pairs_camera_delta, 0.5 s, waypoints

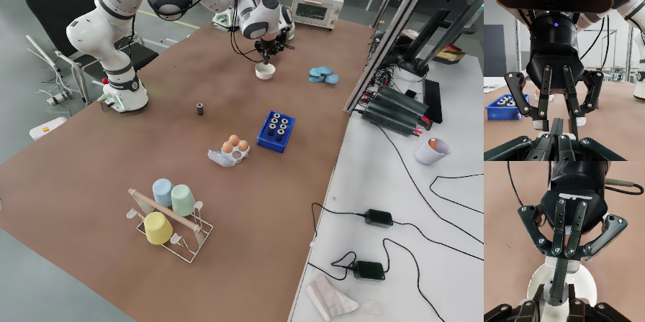R 139 -588 1211, 8 12 99, 96 26 -11, 30. L 147 -608 1200, -46 72 -53, -89 -40 22, 0. Camera 769, 6 -58 -82

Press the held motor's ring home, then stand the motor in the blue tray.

R: position x=+4 y=-6 z=-4 rotation rx=+0.1 ry=+0.6 rz=-0.2 grip=-30 | L: position x=-3 y=+17 z=+33 rotation rx=+1.0 ry=+0.9 rz=+0.4 grip=+1
